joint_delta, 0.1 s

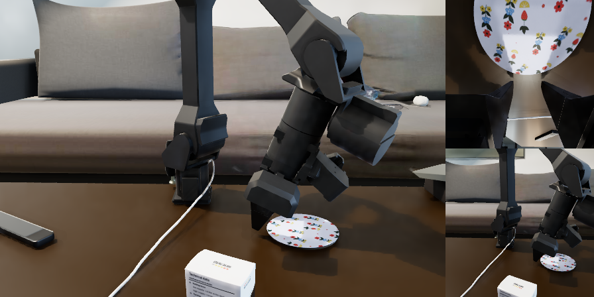R joints 52 90 46 -66 7 -22, 113 110 21, -12 -34 -93, 97 -26 -3, 40. Camera 606 67 259, -96 -2 -27, -2 100 -1

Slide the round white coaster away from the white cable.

R500506494513501501501
